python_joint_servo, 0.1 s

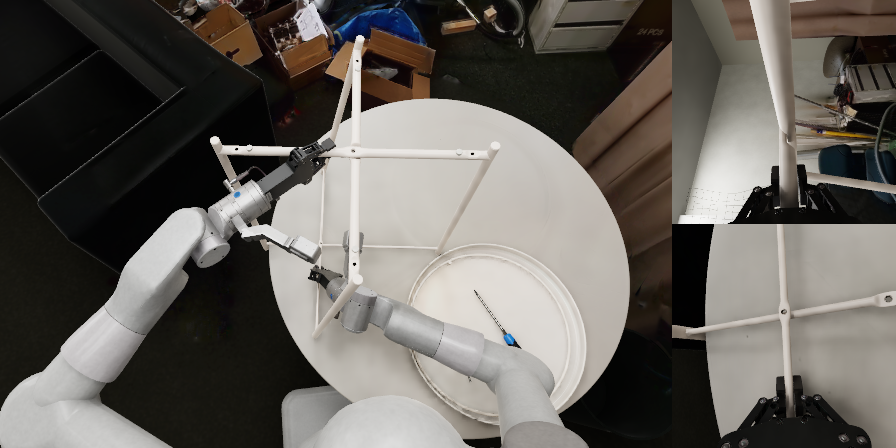R joints 32 17 -65 -93 97 3 -59, 461 57 31, 60 29 -74, -13 -88 -45, 7. L joints -82 53 77 -99 2 -15 -4, 533 19 485, 51 -86 6, 4 -5 -100, 16. Camera 128 49 1113, 39 -4 -92, -11 -99 0
right.servo_j([0.563, 0.296, -1.136, -1.626, 1.686, 0.054, -1.034])
right.gripper.move(0.007)
left.servo_j([-1.435, 0.927, 1.336, -1.729, 0.036, -0.266, -0.066])
left.gripper.move(0.016)

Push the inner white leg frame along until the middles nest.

right.servo_j([0.557, 0.313, -1.132, -1.637, 1.686, 0.050, -1.030])
right.gripper.move(0.000)
left.servo_j([-1.440, 0.917, 1.340, -1.727, 0.045, -0.258, -0.077])
left.gripper.move(0.000)
